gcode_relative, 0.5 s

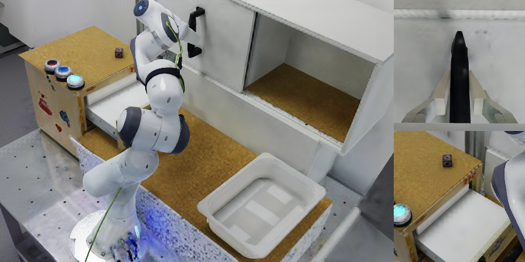R 537 159 405, 77 -3 -63, 2 100 -2, 28. Camera -639 -867 1262, 59 48 -65, 67 -74 6

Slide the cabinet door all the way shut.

G91 G1 X-3.7 Y-0.4 Z0.5 A0.0 B0.0 C0.0 S79.2
